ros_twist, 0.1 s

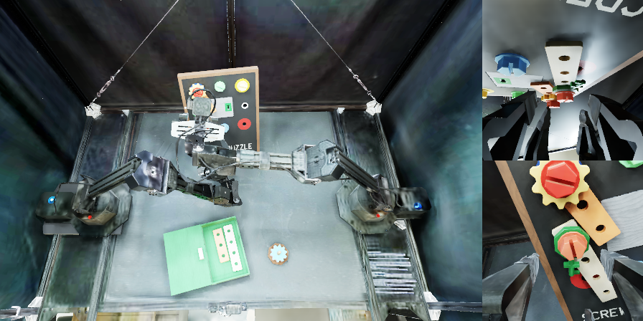R 230 109 240, 89 12 -44, 2 -97 -22, 59. L 200 76 153, 87 30 40, -22 95 -22, 49. Camera -286 -20 962, 44 -1 -90, -1 -100 0

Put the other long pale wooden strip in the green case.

right_twist: {linear: {x: 0.006, y: -0.004, z: 0.006}, angular: {x: 0.00, y: 0.00, z: 0.00}}
right_gripper: {position: 0.059}
left_twist: {linear: {x: 0.004, y: 0.002, z: 0.001}, angular: {x: 0.00, y: 0.00, z: 0.00}}
left_gripper: {position: 0.050}
